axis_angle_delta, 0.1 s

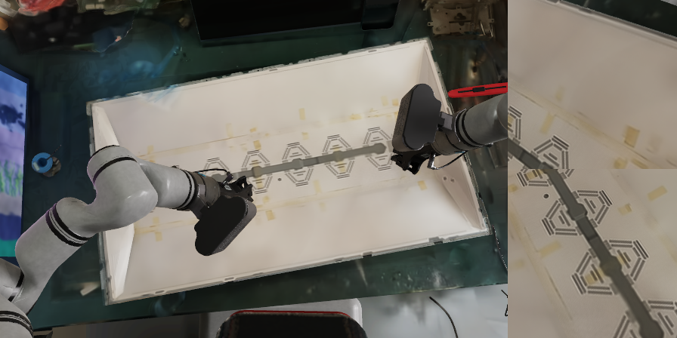R 370 -221 74, 8 25 -97, 95 -31 0, 9. L 283 69 81, 9 -40 -91, -61 71 -37, 3. Camera 152 14 867, 24 5 -97, 0 -100 -5

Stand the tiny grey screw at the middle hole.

right position: -1.7 2.8 0.8; rotation: 0.87 -0.21 0.44 6.9; gripper: 0.8
left position: -0.2 -0.6 -0.2; rotation: -0.52 0.38 0.77 7.7; gripper: 0.1
